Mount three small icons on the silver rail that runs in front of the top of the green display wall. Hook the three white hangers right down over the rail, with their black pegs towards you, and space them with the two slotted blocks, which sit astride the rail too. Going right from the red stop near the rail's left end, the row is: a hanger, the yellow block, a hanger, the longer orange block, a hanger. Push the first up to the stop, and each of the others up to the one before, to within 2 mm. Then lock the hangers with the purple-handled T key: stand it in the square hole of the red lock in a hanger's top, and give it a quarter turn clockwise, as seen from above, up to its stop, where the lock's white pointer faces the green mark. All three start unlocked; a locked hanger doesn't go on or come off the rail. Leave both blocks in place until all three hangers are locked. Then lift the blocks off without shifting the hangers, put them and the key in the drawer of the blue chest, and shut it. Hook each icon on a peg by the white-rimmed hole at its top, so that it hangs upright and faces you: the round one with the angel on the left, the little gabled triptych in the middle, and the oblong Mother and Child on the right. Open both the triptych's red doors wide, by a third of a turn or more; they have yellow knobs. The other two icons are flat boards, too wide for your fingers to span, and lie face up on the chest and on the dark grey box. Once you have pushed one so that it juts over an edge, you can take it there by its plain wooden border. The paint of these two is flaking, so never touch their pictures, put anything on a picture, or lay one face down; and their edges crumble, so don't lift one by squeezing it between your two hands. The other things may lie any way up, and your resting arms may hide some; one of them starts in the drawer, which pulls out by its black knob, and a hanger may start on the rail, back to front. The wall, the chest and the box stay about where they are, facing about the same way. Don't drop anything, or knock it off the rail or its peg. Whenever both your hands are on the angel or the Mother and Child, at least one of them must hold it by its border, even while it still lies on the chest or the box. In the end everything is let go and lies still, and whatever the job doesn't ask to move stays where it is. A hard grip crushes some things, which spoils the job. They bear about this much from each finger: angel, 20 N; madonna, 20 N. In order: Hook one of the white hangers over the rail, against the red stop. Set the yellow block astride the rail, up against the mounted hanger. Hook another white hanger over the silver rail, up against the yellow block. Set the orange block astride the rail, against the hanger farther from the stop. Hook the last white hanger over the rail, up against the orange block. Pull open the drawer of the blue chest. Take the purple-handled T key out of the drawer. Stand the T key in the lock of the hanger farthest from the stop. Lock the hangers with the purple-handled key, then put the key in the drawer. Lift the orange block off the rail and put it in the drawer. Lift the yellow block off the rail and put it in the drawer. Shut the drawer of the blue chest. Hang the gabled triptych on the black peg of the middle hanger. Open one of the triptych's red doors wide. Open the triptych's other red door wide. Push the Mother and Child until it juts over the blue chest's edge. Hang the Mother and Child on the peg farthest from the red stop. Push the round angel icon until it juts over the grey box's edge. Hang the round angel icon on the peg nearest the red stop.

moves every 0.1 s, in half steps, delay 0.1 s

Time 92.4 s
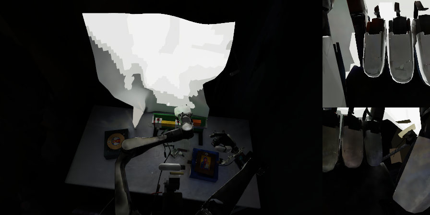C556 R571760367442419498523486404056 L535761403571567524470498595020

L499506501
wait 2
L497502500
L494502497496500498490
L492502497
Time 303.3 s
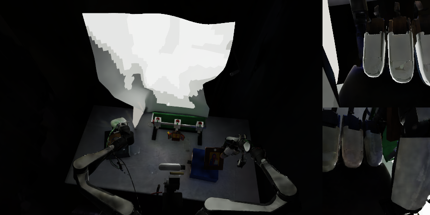C556 R583780357412546488479440423010 L432791398540586531439500579040

R454466522542500501493
R453466523541502502493
R451464527541502502493
R453466531540504501493
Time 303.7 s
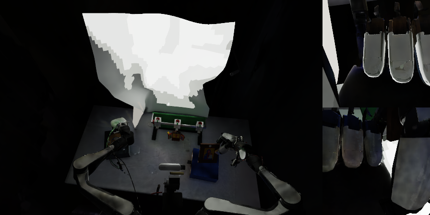C556 R575774362412548502479465409010 L432791398540586531439500579040

R455466534540504501493
R457472539540506501493
R456478544541508502493
R465506553537510501493
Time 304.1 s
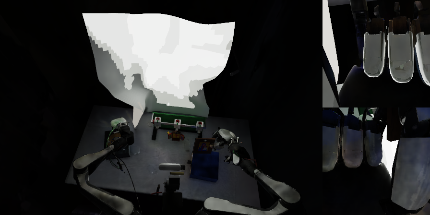C556 R568768369413546516476488404010 L432791398540586531439500579040

R470532556531512498493
R478534540521508499493
R485546525510504499493
R501552521506508497493
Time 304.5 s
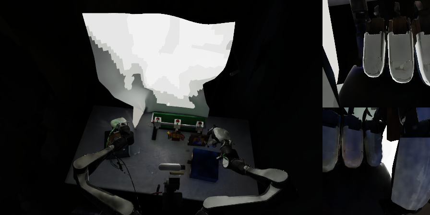C556 R562771378414542530470508405010 L432791398540586531439500579040

R505554520504508496493
R498546516503504497493
R500536511503504497493
R503528509
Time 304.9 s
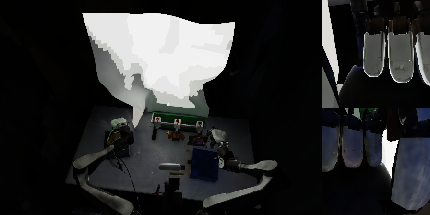C556 R562781381417543535467512406010 L432791398540586531439500579040

R506522506
R504518504501504499493
R504514504
R501512504
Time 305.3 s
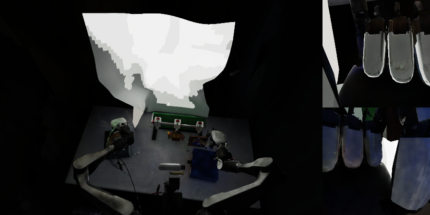C556 R563786382418544537465513407009 L432791398540586531439500579040

R501514504
R504514504500502497493
R503508503
hold
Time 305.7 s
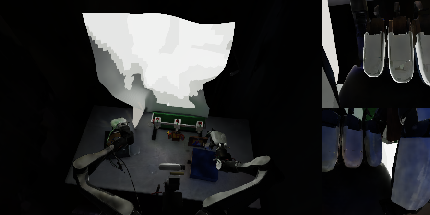C556 R563789382419545537464513407009 L432791398540586531439500579040

R501496504
R503496503
R503496503
R501498501
R501498501
hold
